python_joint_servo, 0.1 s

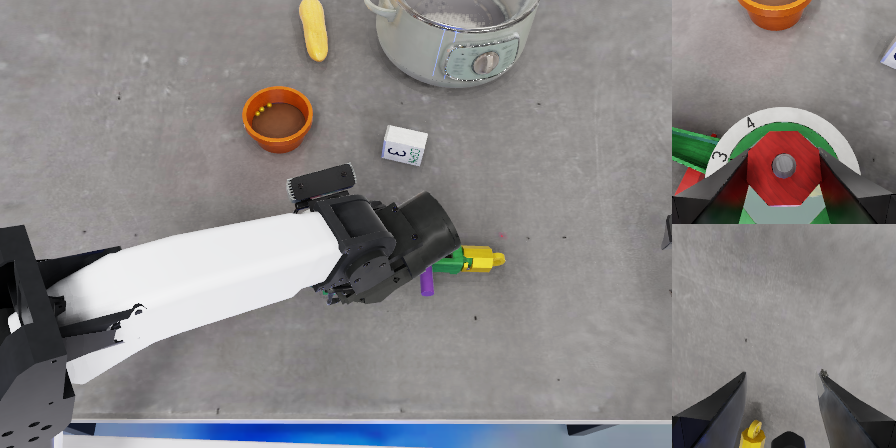R joints -17 63 58 -59 -4 65, 251 -364 159, 39 -7 -92, -91 -16 -38, 42. L joints -60 112 88 -53 -42 -74, 313 8 106, 62 20 -76, 33 -94 2, 40. Camera 4 -1 706, 46 0 -89, 3 -100 2
right.servo_j([-0.292, 1.108, 1.020, -1.028, -0.065, 1.141])
right.gripper.move(0.042)
left.servo_j([-1.044, 1.957, 1.538, -0.918, -0.727, -1.291])
left.gripper.move(0.040)

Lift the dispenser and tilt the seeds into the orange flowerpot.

right.servo_j([-0.290, 1.108, 1.029, -1.015, -0.050, 1.144])
right.gripper.move(0.043)
left.servo_j([-1.043, 1.949, 1.501, -0.895, -0.804, -1.292])
left.gripper.move(0.000)
